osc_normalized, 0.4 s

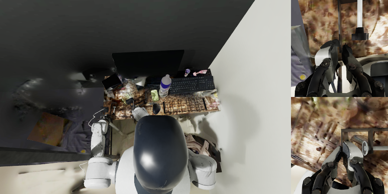R 477 131 20, 46 26 -85, 48 -88 -1, 3. L 402 359 19, 57 -4 -82, -7 -100 0, 3. Camera 63 23 1266, 39 0 -92, -1 -100 -1

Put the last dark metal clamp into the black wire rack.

[-0.003, 0.001, 0.078, 0.000, 0.002, -0.001, 1.00, 0.004, -0.002, 0.081, 0.000, 0.003, 0.000, 1.00]
